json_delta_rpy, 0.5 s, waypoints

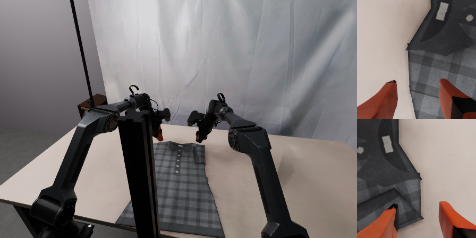R 536 -60 70, 30 30 -91, 95 -21 25, 44. L 524 142 60, 19 -29 -94, -93 -34 -9, 46. Camera -272 -95 620, 86 15 -49, 17 -98 0

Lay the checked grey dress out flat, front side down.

{"right": {"position": {"x": 4.6, "y": 4.9, "z": 1.9}, "rotation": {"roll": -0.6, "pitch": -1.5, "yaw": 0.9}, "grip": 0.45}, "left": {"position": {"x": 0.1, "y": 0.0, "z": 0.1}, "rotation": {"roll": 0.0, "pitch": -0.1, "yaw": 0.0}}}
